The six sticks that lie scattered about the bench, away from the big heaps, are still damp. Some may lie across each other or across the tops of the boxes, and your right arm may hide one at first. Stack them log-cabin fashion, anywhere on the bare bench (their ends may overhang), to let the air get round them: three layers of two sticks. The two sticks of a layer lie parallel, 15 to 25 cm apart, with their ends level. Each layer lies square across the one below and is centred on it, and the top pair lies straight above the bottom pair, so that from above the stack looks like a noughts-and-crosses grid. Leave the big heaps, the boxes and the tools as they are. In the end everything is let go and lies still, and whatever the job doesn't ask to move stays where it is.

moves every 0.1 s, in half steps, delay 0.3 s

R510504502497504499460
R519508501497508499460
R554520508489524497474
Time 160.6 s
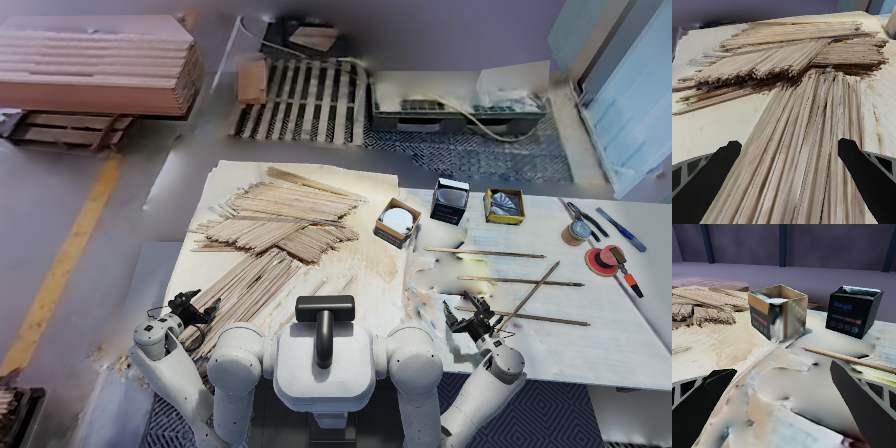C559 R597801365465529589593500536082e560778255 L396801366532558575592498461083e428783263

R587530511484540495493
R604530513481546494500
R611532514478550498500
R615528516478552500500
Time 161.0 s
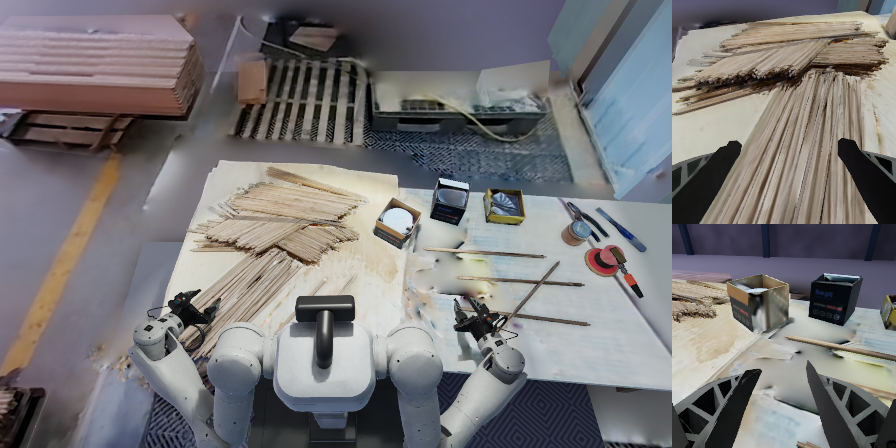C559 R608806367482537591598500519042e560779256 L396801366532558575592498461083e428783263

R613526517478552500500
R614526519480552504500
R612530520479550507500
R612530520480550508500
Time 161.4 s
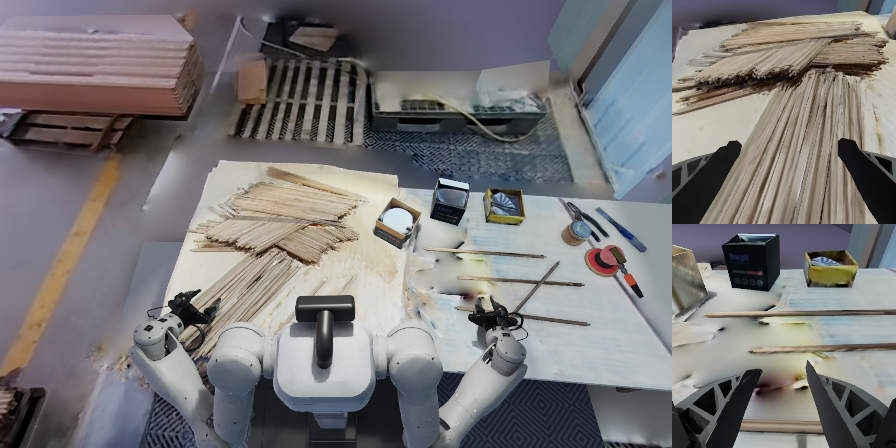C559 R636815369521555581597500475042e563783265 L396801366532558575592498461083e428783263

R611528523483550511500
R602528521486548512500
R594526520487544514500
R561518517492528511500
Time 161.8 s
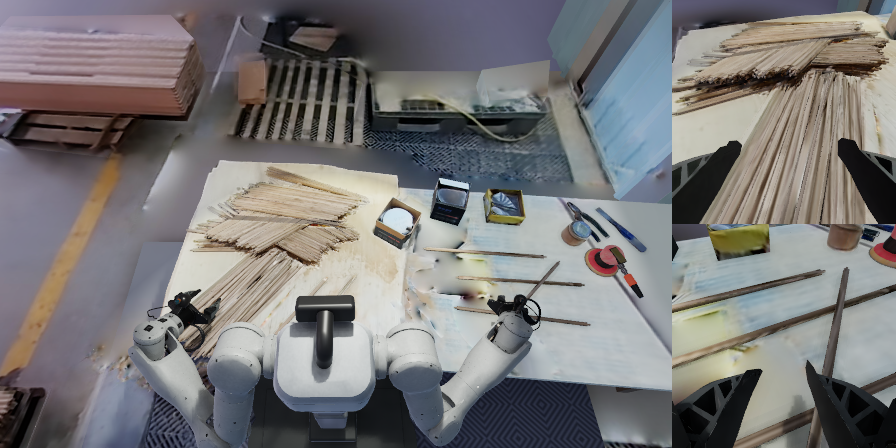C559 R658821370542568561583499444042e569788279 L396801366532558575592498461083e428783263

R533506515498514505500
R509506504499506503500
hold
hold
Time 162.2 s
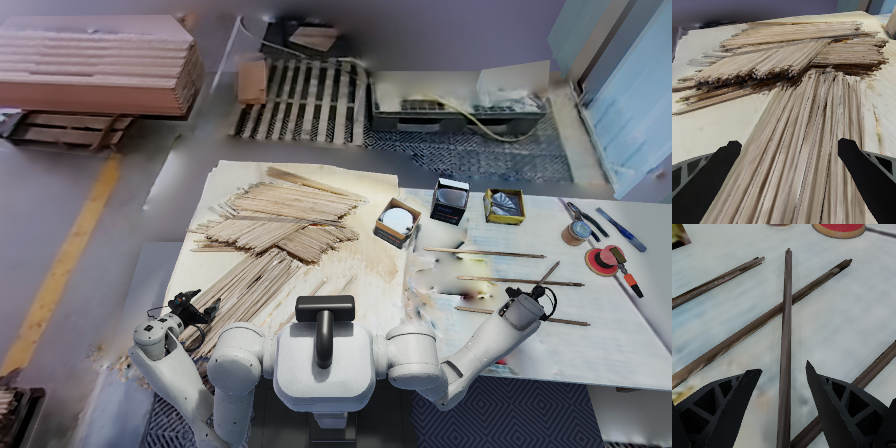C559 R672825373549574546568500427042e575789295 L396801366532558575592498461083e428783263

hold
hold
hold
R503506501
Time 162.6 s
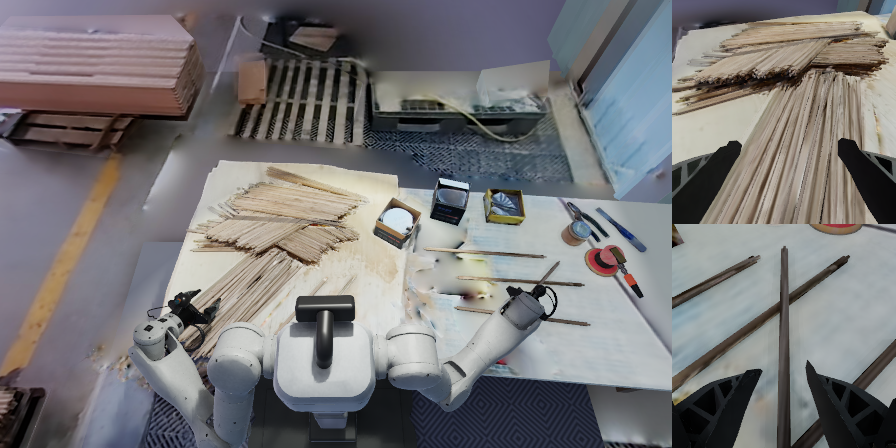C559 R672826373549574546568500426042e577788295 L396801366532558575592498461083e428783263

R503512501
R504528503
R505542504
R502546504e507496496
R499540503e506496494
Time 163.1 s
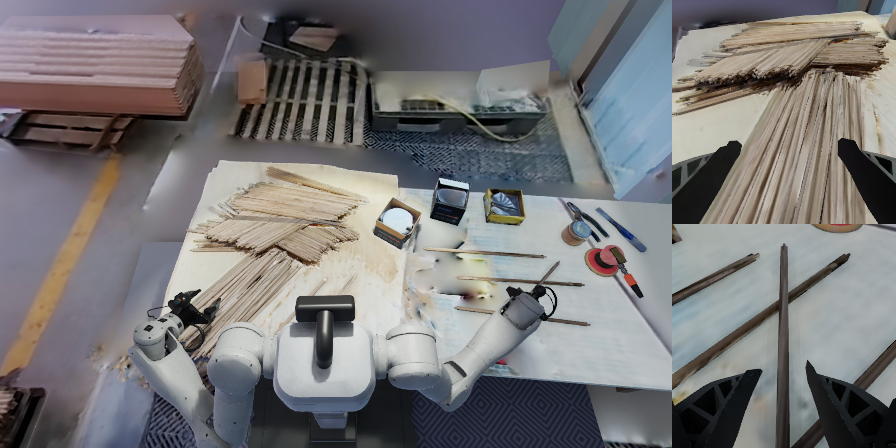C559 R673829373550574546568500426042e577788294 L396801366532558575592498461083e428783263

R501526497
R501514497
R502506499
hold
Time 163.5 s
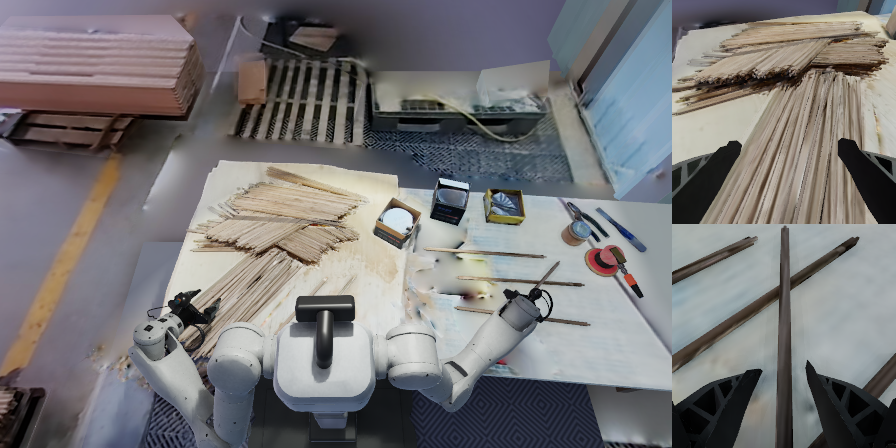C559 R673836374549574546568500426042e578787294 L396801366532558575592498461083e428783263

hold
hold
hold
R498500501500500500460
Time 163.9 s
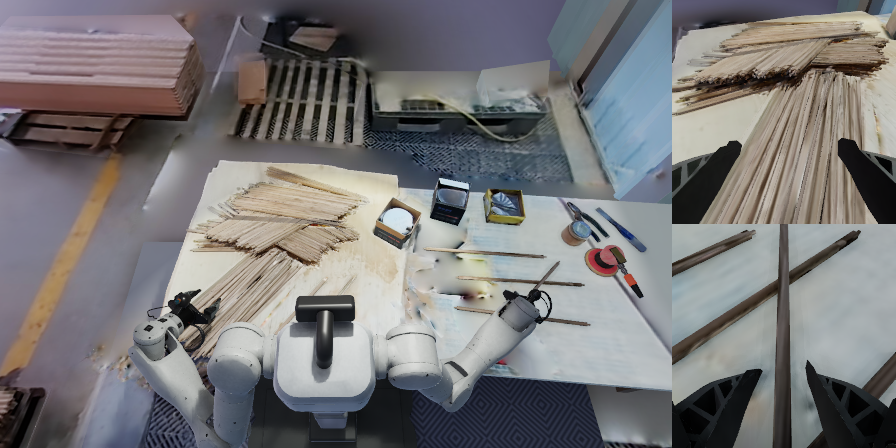C559 R673836374549574545568500426042e578787294 L396801366532558575592498461083e428783263

R498500501500500500460
R500500500500500500473
R500500500500500500489
R500500500500500500490
R500500500500500500490
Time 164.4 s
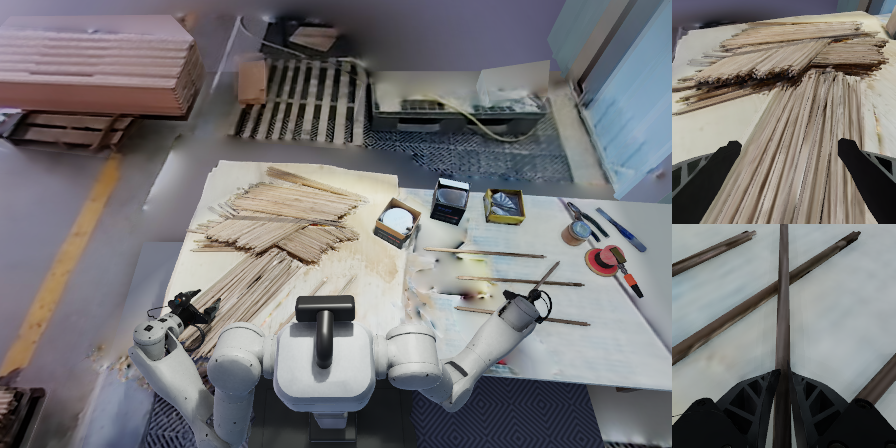C559 R673836374549574545568500426010e578787294 L396801366532558575592498461083e428783263

R500488500
R500474500
R498446492500504500490
R497426486500508500490
R479446459501526497490
R463474429498540496490
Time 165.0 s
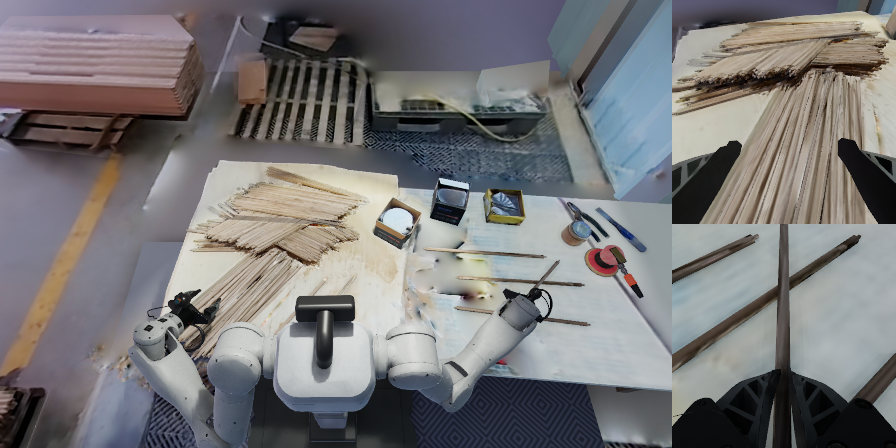C559 R672831373549575544567500426010e577788293 L396801366532558575592498461083e428783263

R437500411498550501490
R435496407500554500490
R435496412503556501490
R437494411504558500490e399520526
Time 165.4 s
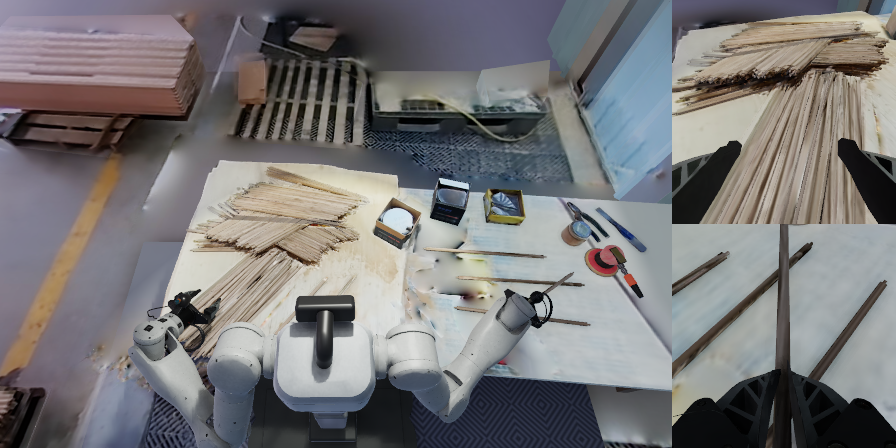C559 R665825360560575528544499410010e569790289 L396801366532558575592498461083e428783263

R441504414504556498490e415508511
R444514414500552500490
R455540440501536502490
R473554462502524499490
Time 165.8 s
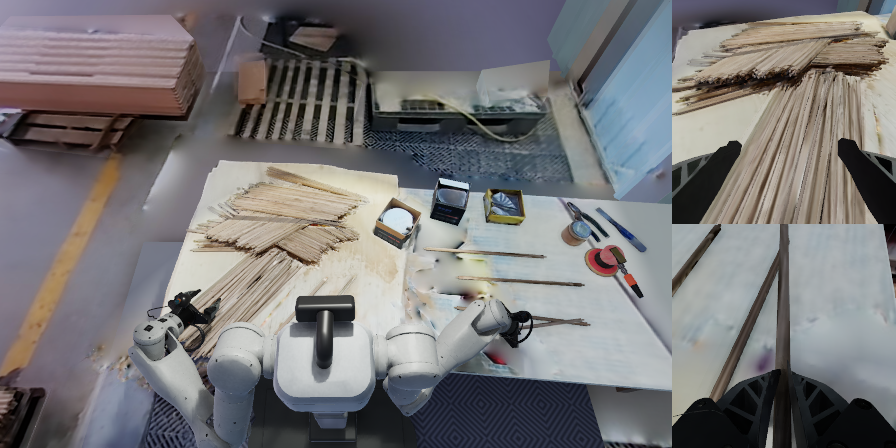C559 R653825339567574502503499400010e548795293 L396801366532558575592498461083e428783263

R486556478498512501490
R493550495e502498478
R499528498e508498480
R501514497
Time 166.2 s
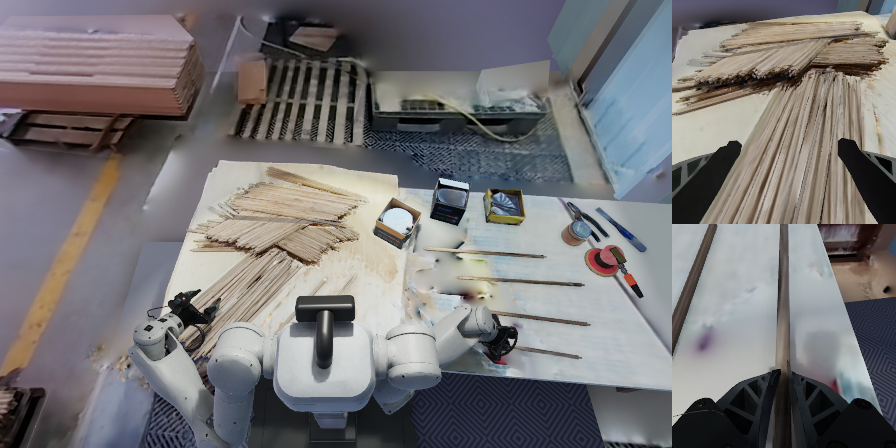C559 R646834330566574489483500401010e539795293 L396801366532558575592498461083e428783263

R501504502
hold
hold
hold
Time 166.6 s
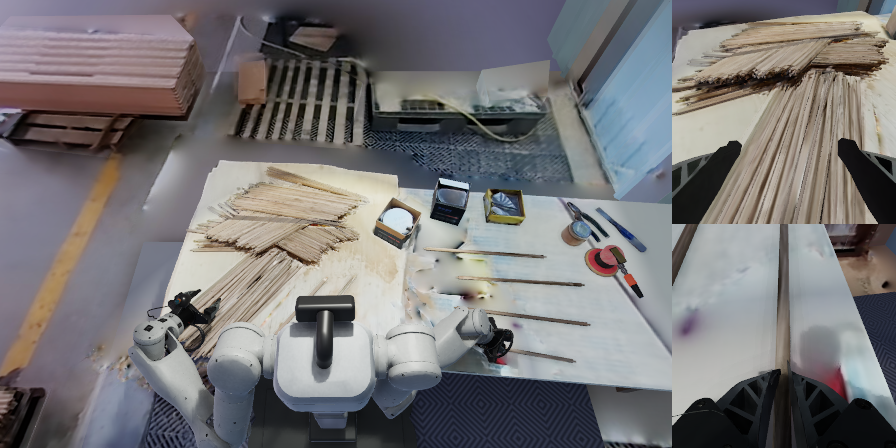C559 R646838330566575488483500401011e539795291 L396801366532558575592498461083e428783263

R502498499502500499532
R502498499500500500532
R501486497500500500523
R500476500500500500505
R506458506
R509448513
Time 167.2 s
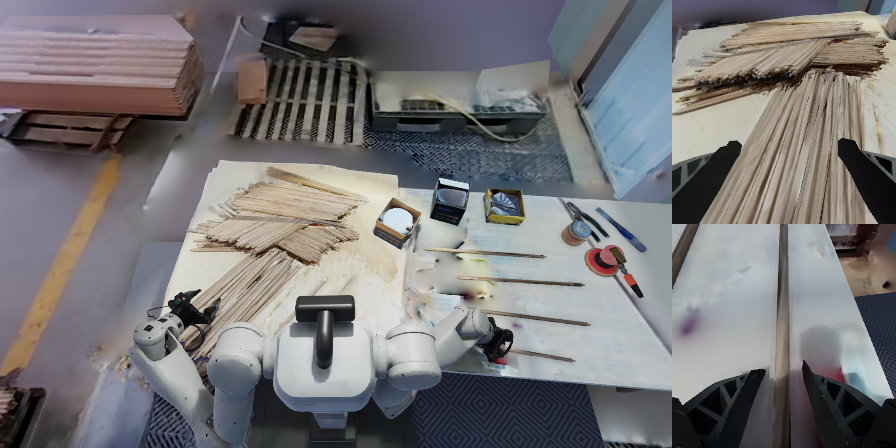C559 R646837330566575488483499401040e540795291 L396801366532558575592498461083e428783263

R534462543502498499500
R552486568
R560498588502496499500
R566500594
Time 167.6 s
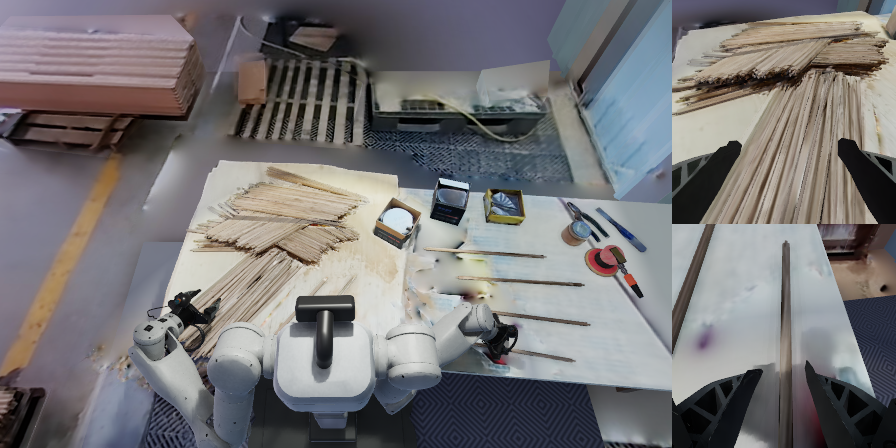C559 R649829334566574488483499401041e544795297 L396801366532558575592498461083e428783263

R564502591501496502500
R558500585
R537500557500496500500
R518500534
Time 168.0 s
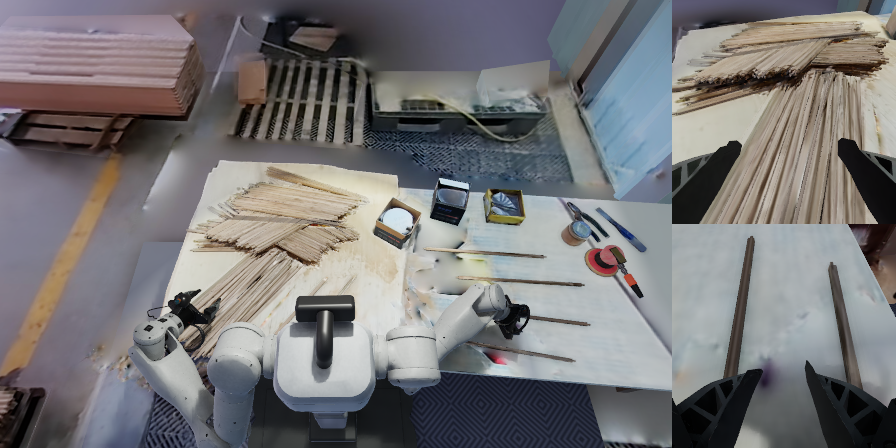C559 R662829351566574490486500401041e556794308 L396801366532558575592498461083e428783263

R506504511
R503500505
hold
hold
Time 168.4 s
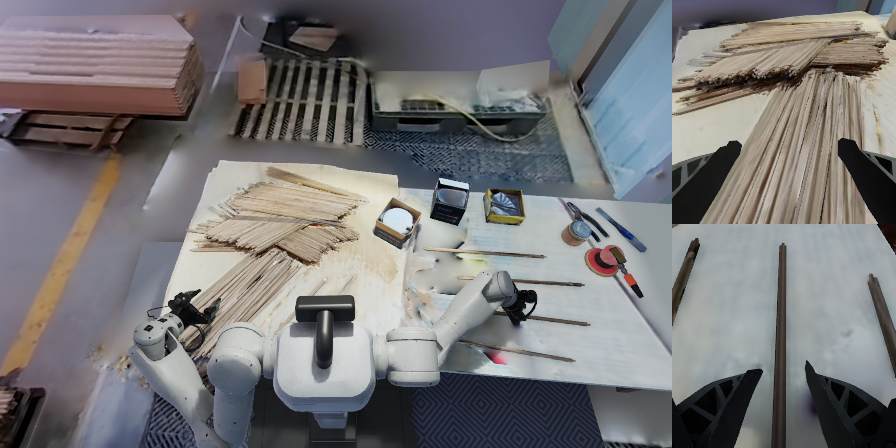C559 R667829359566574491487500401041e564792315 L396801366532558575592498461083e428783263

hold
R503508501
R505520502
R504538498
R503552496
R500540496
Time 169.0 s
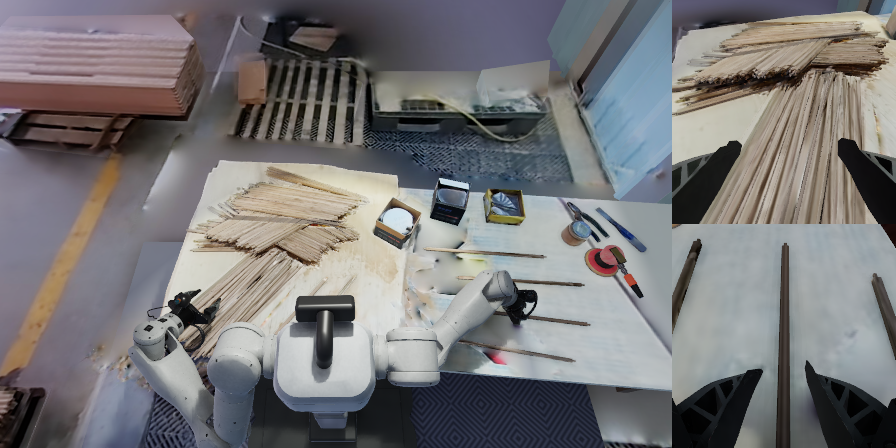C559 R668832360567574492487501401041e564792314 L396801366532558575592498461083e428783263

R498522496
R500508500
R499504498
hold
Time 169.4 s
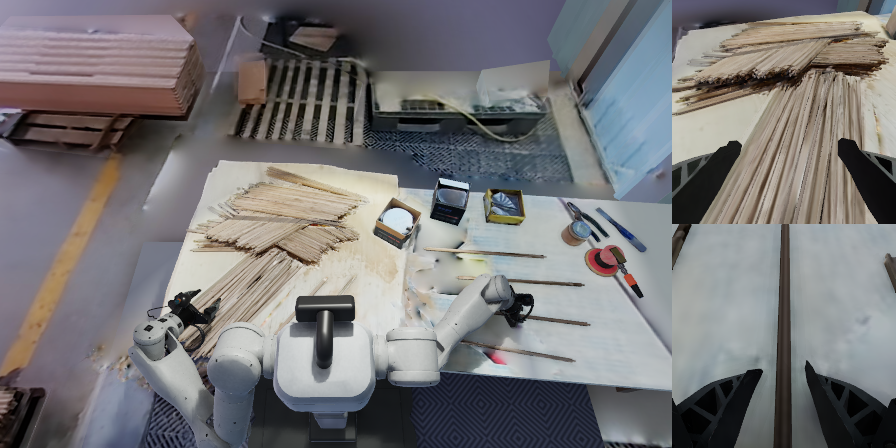C559 R668838360567574492487500401041e565792313 L396801366532558575592498461083e428783263

hold
R502500499500500500460
R502500499500500500460
R500500500500500500474
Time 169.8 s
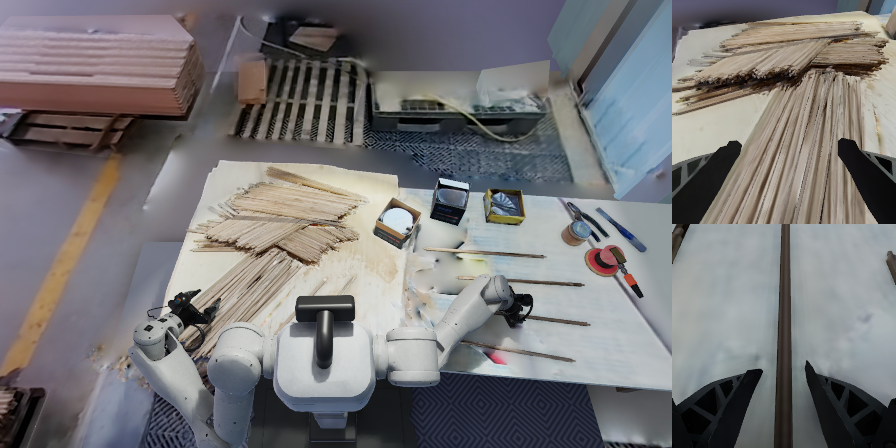C559 R668838360566574492488500401041e565792313 L396801366532558575592498461083e428783263

R499502498500500500490
R499502498500500500490
R500500500500500500490
R500488500
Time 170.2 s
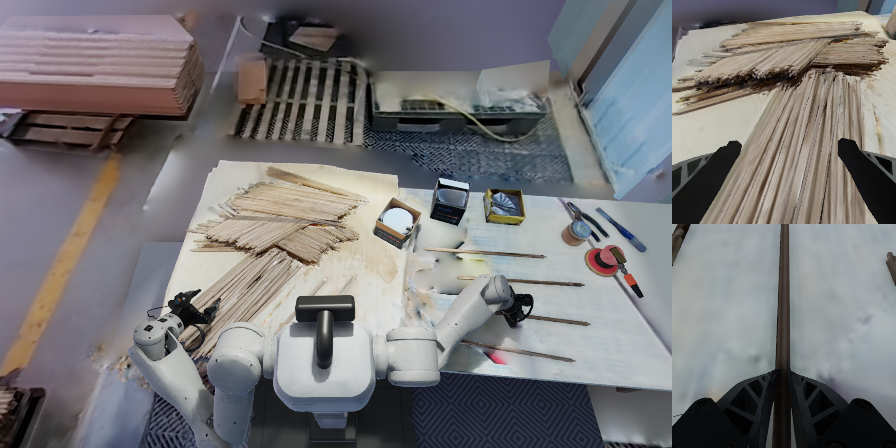C559 R669838359567574492488500401010e565792314 L396801366532558575592498461083e428783263

R500476500
R495462507
R490454512
R471470536503504501490
R452490555
R439500573501502502490
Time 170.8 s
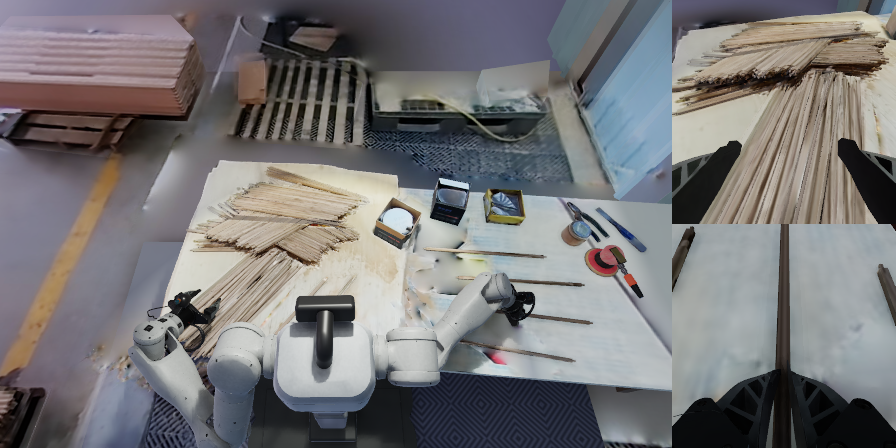C559 R667831361567574491487499401010e563791316 L396801366532558575592498461083e428783263

R438500571500504500490
R456514555e468492542
R472530533e475494529
R486536512
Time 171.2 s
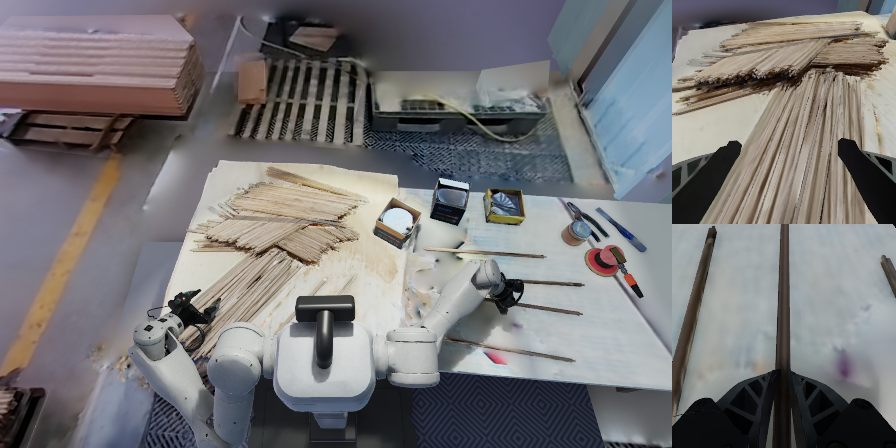C559 R656831373567574489484500401010e558791323 L396801366532558575592498461083e428783263

R496534505
R500522500
R501510497
hold
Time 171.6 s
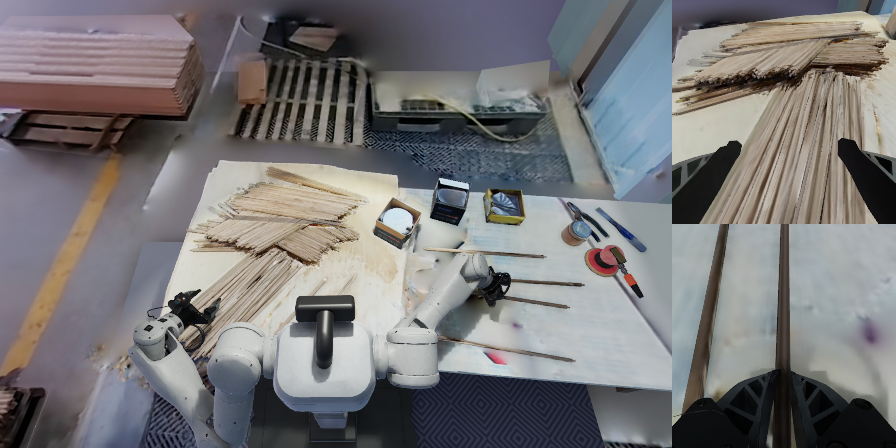C559 R653837376566574489484500401010e555790326 L396801366532558575592498461083e428783263

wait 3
R503500501500502500532
R503500501500502500532
R500486500500500500523
R499474498500500500505
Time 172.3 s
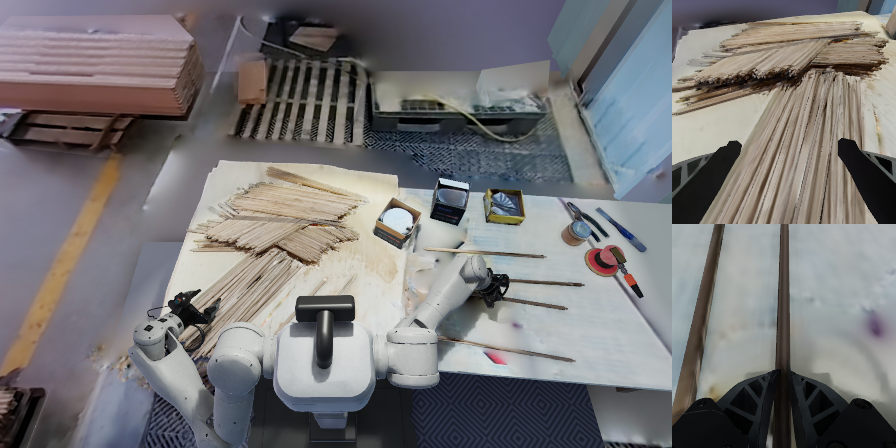C559 R654838376566574489483500401027e556790326 L396801366532558575592498461083e428783263

R506460506
R512450514
R544464540503494501500e529474541
R570486560503488501500e557462549
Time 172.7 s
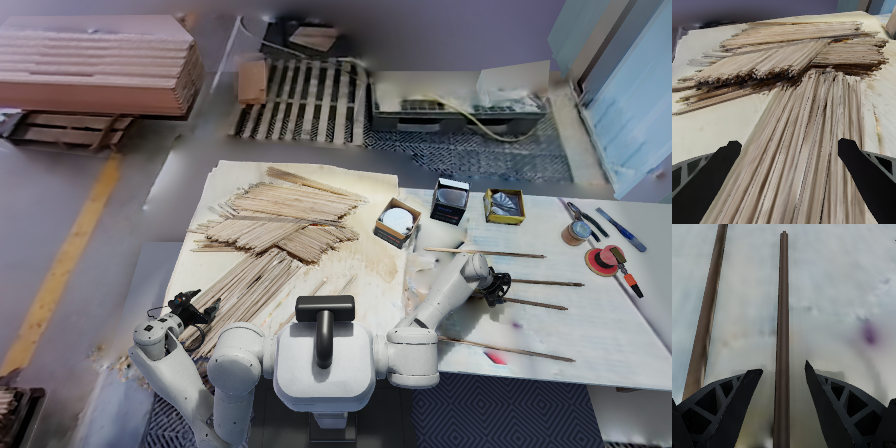C559 R654832376566574488484499401040e558788329 L396801366532558575592498461083e428783263

R579502564499488503500
R581500568498488501500
R553500549500492500500
R525502525
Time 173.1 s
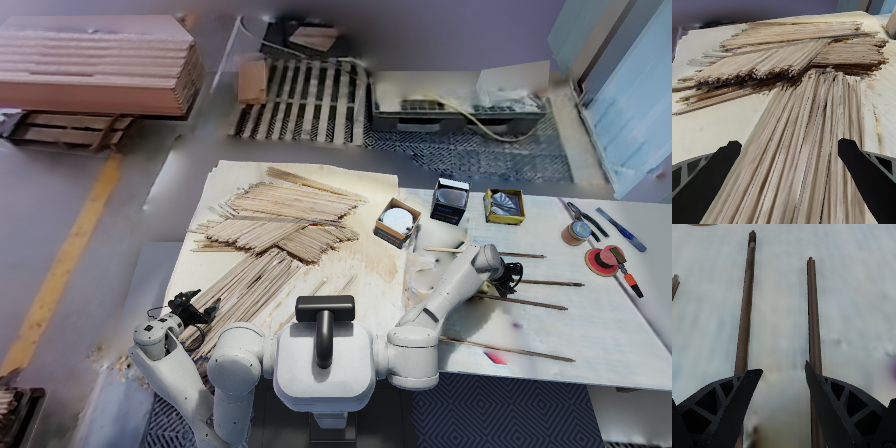C559 R667829386567574494490500400040e565783334 L396801366532558575592498461083e428783263

R506504511
R503500505
R501500502
hold
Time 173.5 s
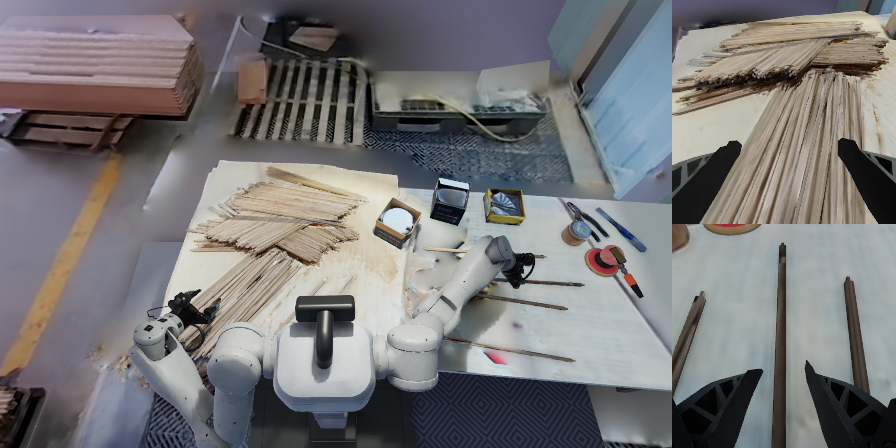C559 R674829393567574496494500400040e574776339 L396801366532558575592498461083e428783263

hold
R504508503
R507520501
R506538499
R502550499
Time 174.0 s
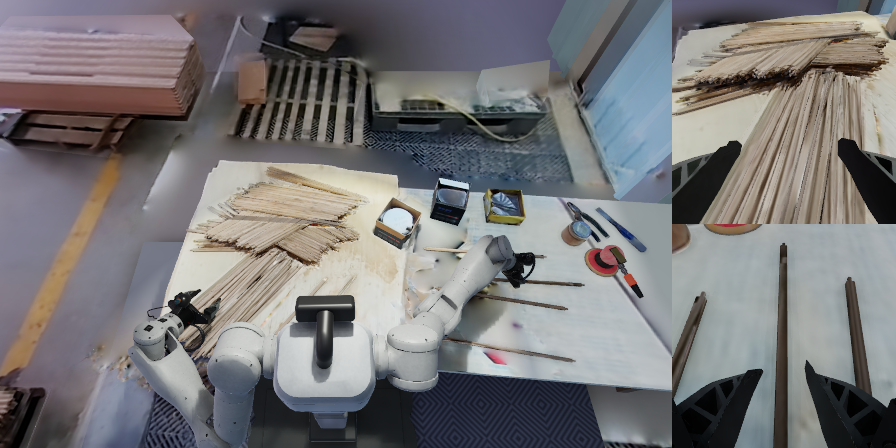C559 R675829393567574496494500400040e575776340 L396801366532558575592498461083e428783263

R500540500
R498524501
R500506500
hold
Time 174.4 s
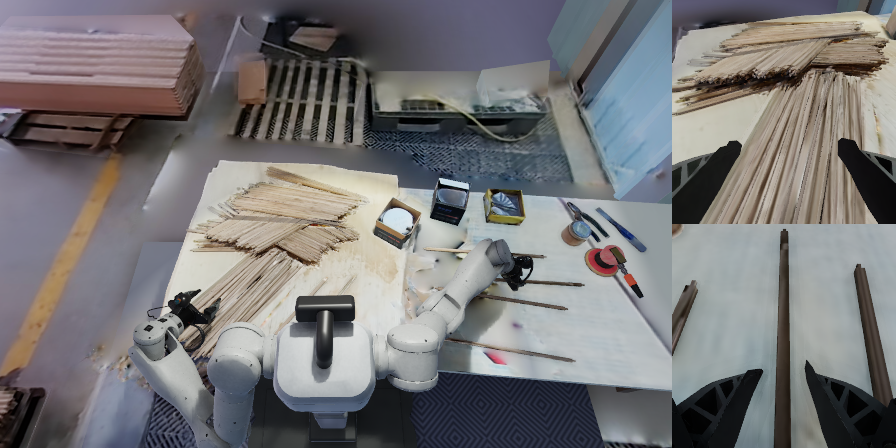C559 R675838393567574496494500400040e577774340 L396801366532558575592498461083e428783263

hold
R497504499
R497504499
hold
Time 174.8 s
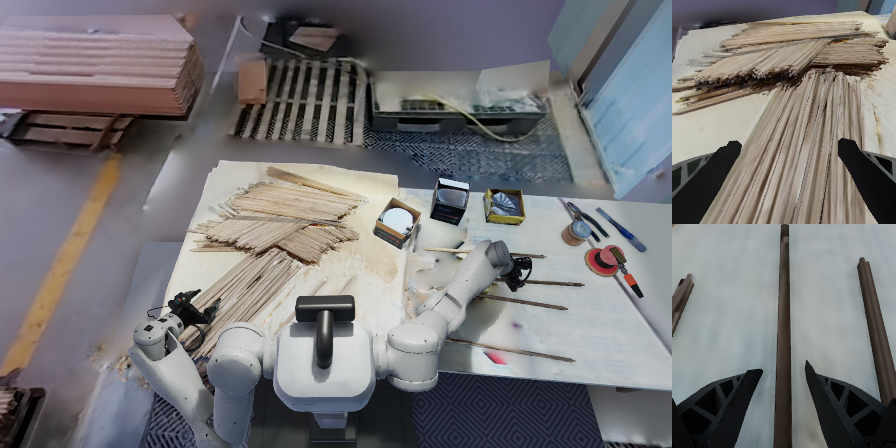C559 R676838393567574496494500400040e577774340 L396801366532558575592498461083e428783263

R499504498498500501460
R499504498498500501460
R501500502500500500474
R503498501502502499490
R503498501500502500490
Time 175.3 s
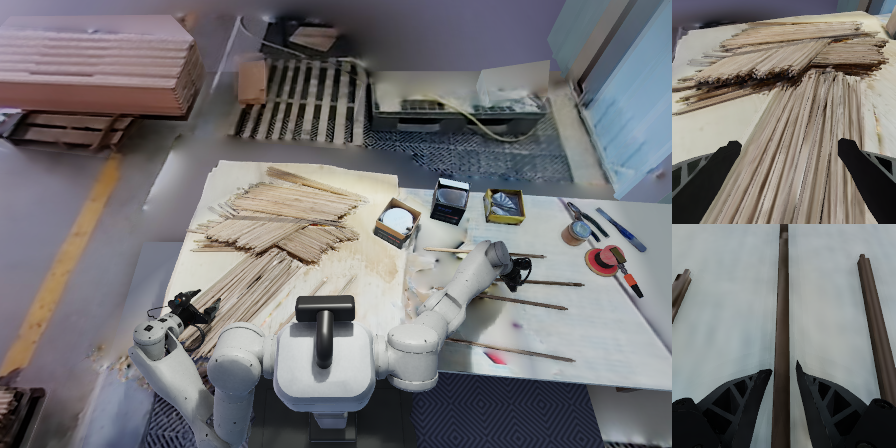C559 R675839393567574496494499400011e577774340 L396801366532558575592498461083e428783263

R500500500500500500490
R500486500
R499476498
R500456496501496502490
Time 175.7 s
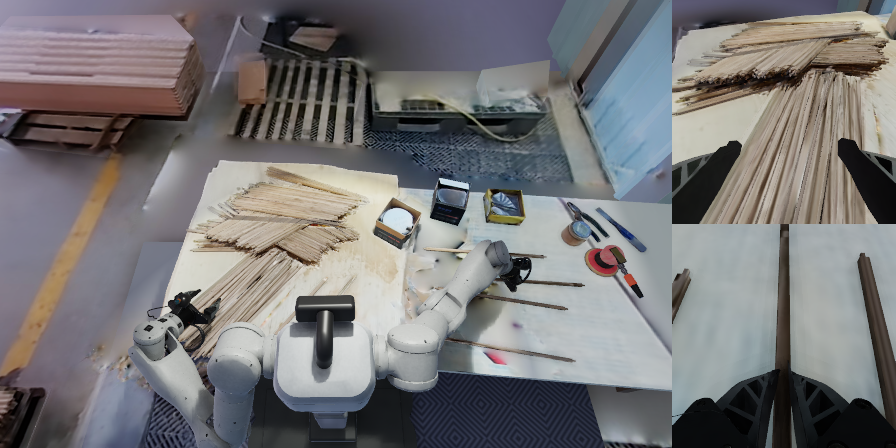C559 R676838393567574495494500400011e577774340 L396801366532558575592498461083e428783263

R500442491501492502490
R500458470502474499490
R498484454502456499490
R498500428499446498490
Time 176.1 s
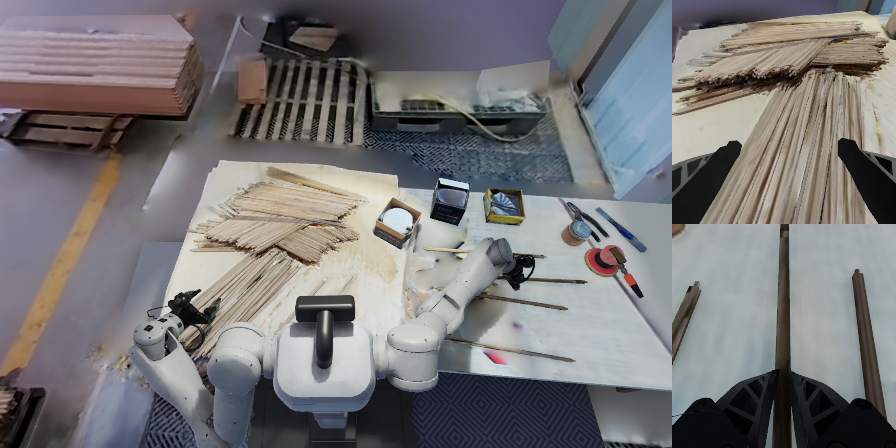C559 R675830392566575498497499400011e576778335 L396801366532558575592498461083e428783263

R499498426498440496490
R503498419497438495490
R502500418498438496490
R503502415496438497490e577418317
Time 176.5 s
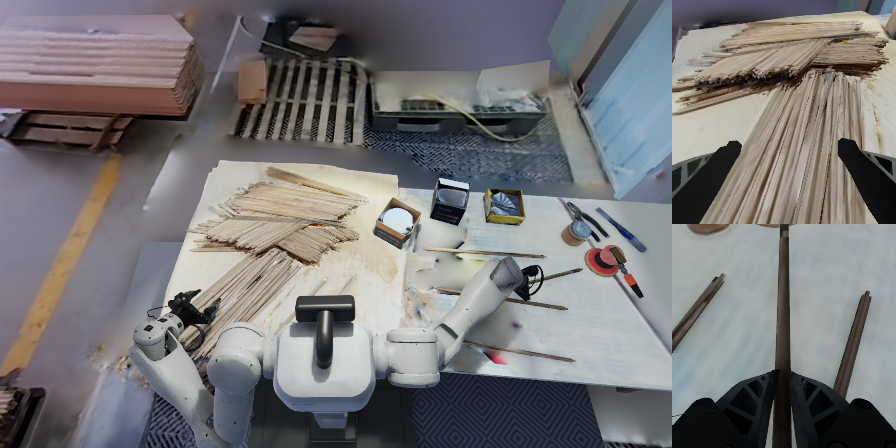C559 R673828382560575529542502409011e579784307 L396801366532558575592498461083e428783263

R503500415495438496490e577390342
R502504413493438495490
R503510410492438497490
R504508414495442498490
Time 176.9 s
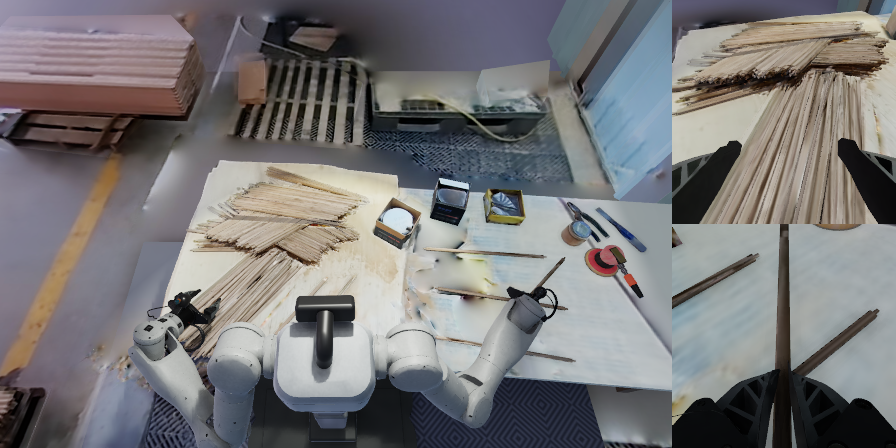C559 R672827370543573553576503435011e589774279 L396801366532558575592498461083e428783263

R505506420495448498490
R506520443495466498490
R509530466497482499490
R503536485498492501490
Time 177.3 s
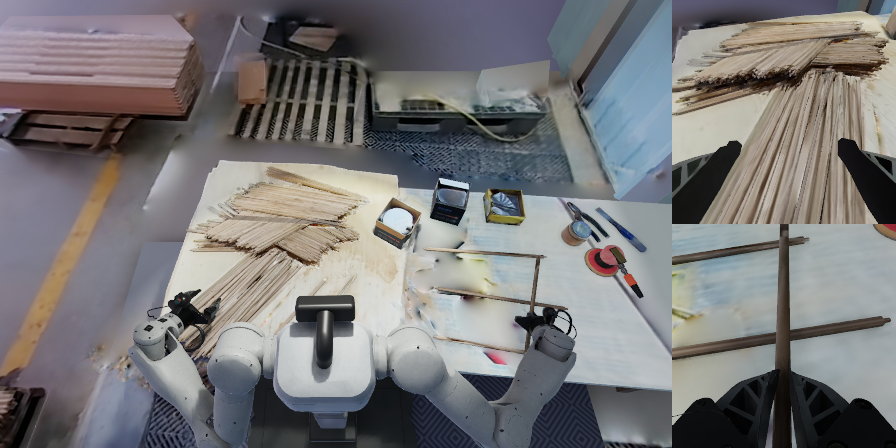C559 R671828354515574566597500477011e599756267 L396801366532558575592498461083e428783263

R506534494
R501522502
R503510501
R503502501
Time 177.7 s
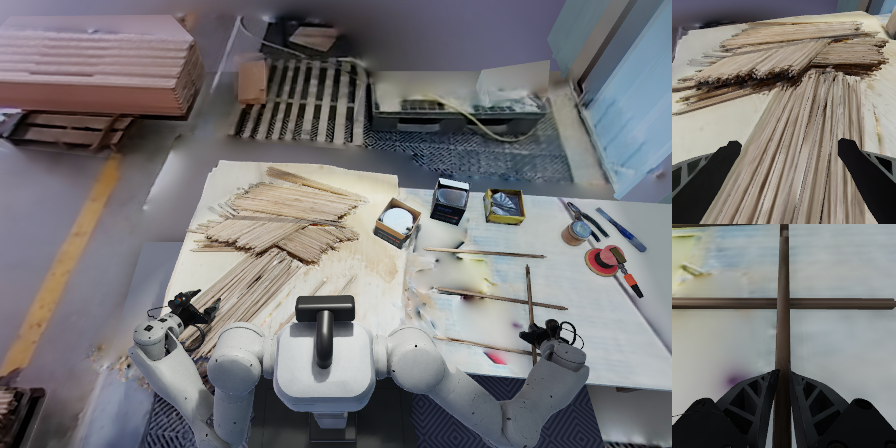C559 R671835351511575565599500483011e601754268 L396801366532558575592498461083e428783263

hold
hold
hold
hold
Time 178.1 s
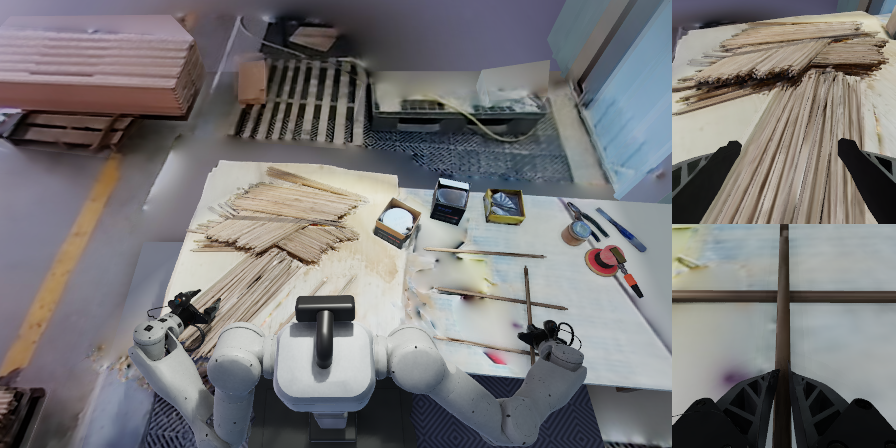C559 R671836351511575565599500483011e601755269 L396801366532558575592498461083e428783263

R503500501502500499522
R503500501502500499521
R502492499500500500516
R500482500
R497466504500502500500
R495454507503504501500
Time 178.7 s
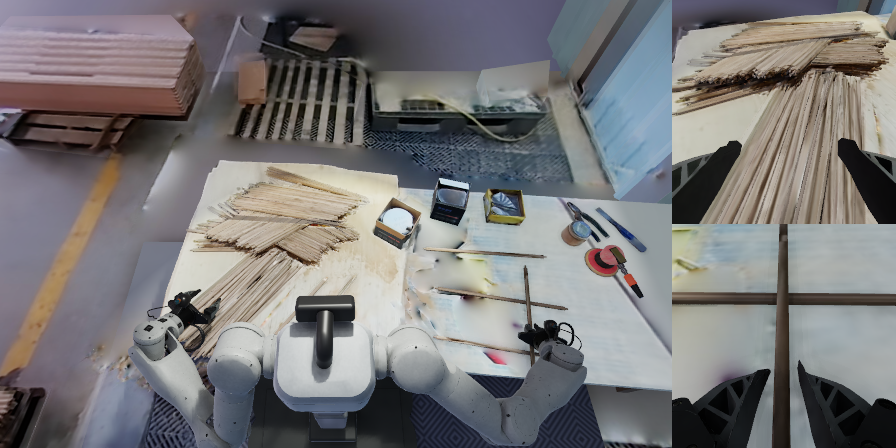C559 R671835351512574566599500483031e601755269 L396801366532558575592498461083e428783263

R483468536509520500500
R472486562513536500500
R451492591520546499500
R444492609521552498500
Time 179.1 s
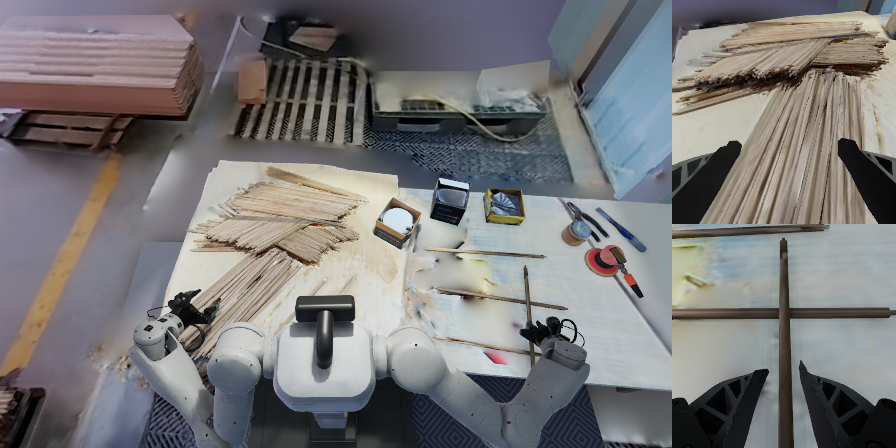C559 R670829355520573566596500471031e596759266 L396801366532558575592498461083e428783263

R434492619518552500500
R437488621514554501500
R436488622512554505500
R436490622507554510500
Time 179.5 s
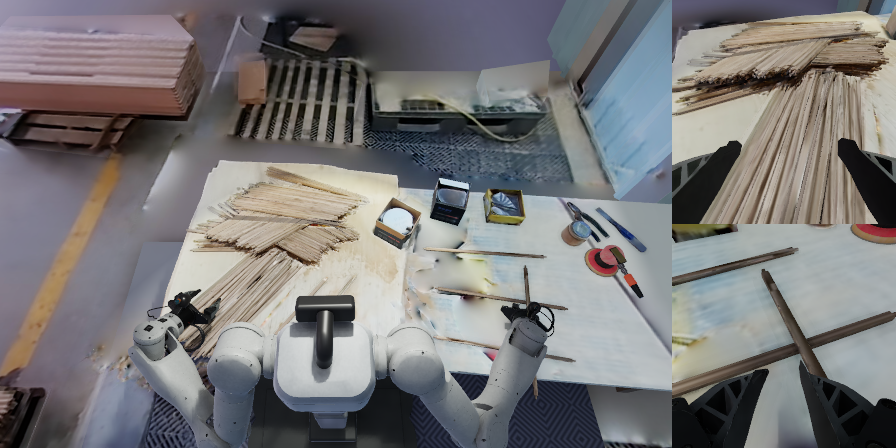C559 R662829373548566558576501435031e582777275 L396801366532558575592498461083e428783263

R436490624504554516500
R438492623501554520500
R438496623502552526500
R437498621503552532500
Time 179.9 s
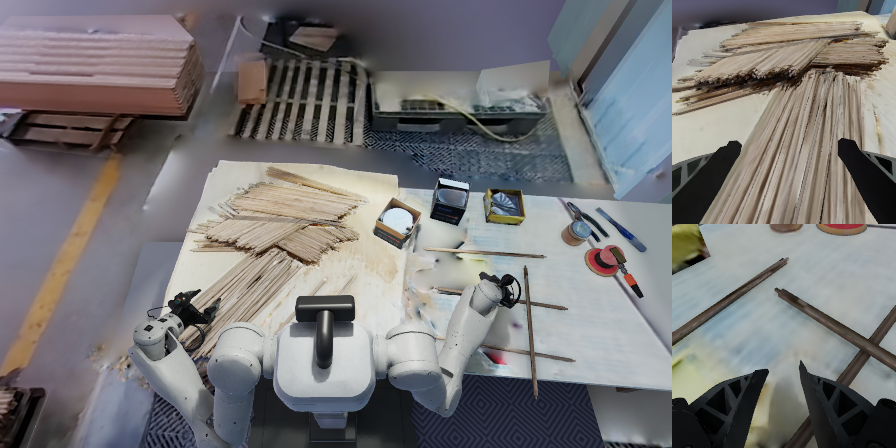C559 R650829394564569534542505409031e566789306 L396801366532558575592498461083e428783263

R442498609503548532500
R447498600503544532500
R467500565503528523500
R481496537502514512500
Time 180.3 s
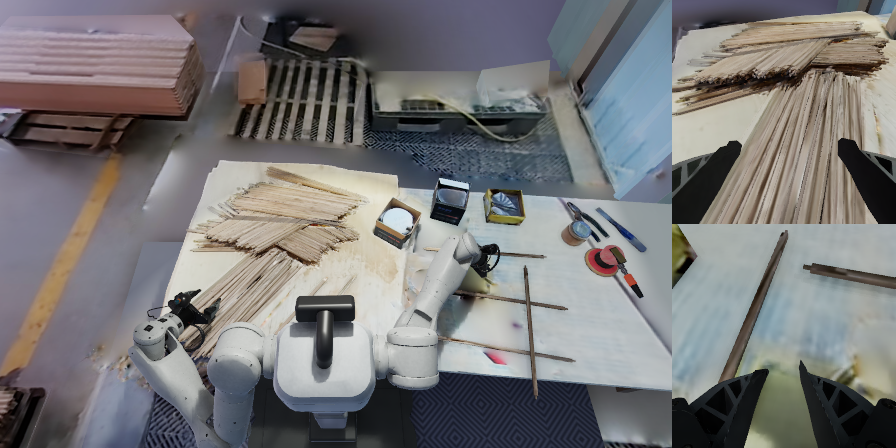C559 R639829416557582511503511401031e559781339 L396801366532558575592498461083e428783263

R494502510501508506500
R498502505
hold
hold
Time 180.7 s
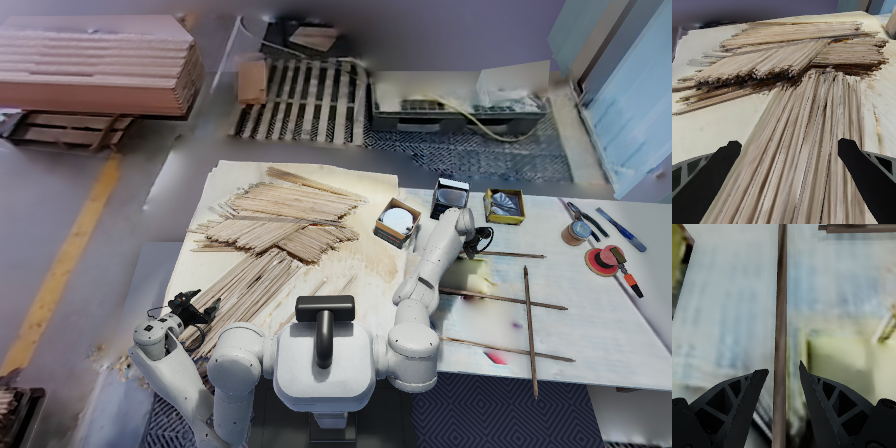C559 R635829423551586506492512401031e560772351 L396801366532558575592498461083e428783263

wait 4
R502510504
R506520506
R505536504
R502546504
